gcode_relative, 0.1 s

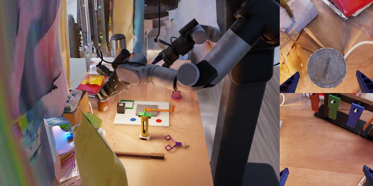R 336 -231 108, 79 10 -61, 14 -99 2, 103. L 544 -7 64, 52 -44 -74, -64 -76 0, 83. Camera 296 1116 759, 7 -86 -51, -100 -7 0

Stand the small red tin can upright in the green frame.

T2 G91 G1 X2.1 Y-4.6 Z-3.4 A-0.3 B0.1 C0.0 S82.3
